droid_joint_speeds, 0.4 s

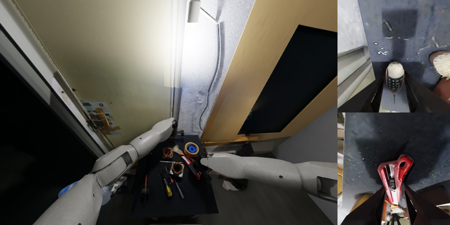R joints -55 -50 95 111 75 42 47, 430 -108 13, 18 11 -98, -55 83 -1, 40. L joints 49 18 -65 -64 -33 40 74, 669 40 14, 9 2 -100, -100 -1 -9, 44. Torso joints -304. Base. Camera 155 60 751, 76 0 -65, 0 -100 0

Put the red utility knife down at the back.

[-0.03, -0.02, -0.01, 0.09, -0.16, 0.04, 0.10, 1.00, 0.04, 0.03, -0.02, -0.12, 0.00, 0.05, 0.11, 0.51, 0.000, 0.000, 0.000, 0.000]
